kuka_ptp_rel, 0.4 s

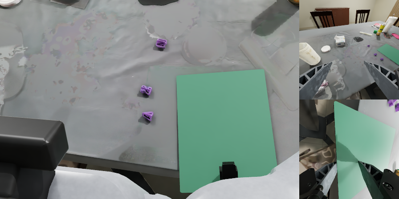R joints -15 -41 -79 -137 48 45 -70, 142 -198 6, 52 7 -85, 84 12 53, 45. L joints -1 56 5 -129 -62 25 -45, 247 397 296, 74 -31 -59, -38 -92 1, 82. Camera 14 -180 858, 33 21 -92, 13 -98 -17

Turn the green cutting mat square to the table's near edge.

R: PTP_REL {A1 6.36, A2 0.35, A3 -3.93, A4 -4.47, A5 0.98, A6 0.65, A7 -0.22}
R: GRIP(0.0)
L: GRIP(82.6)
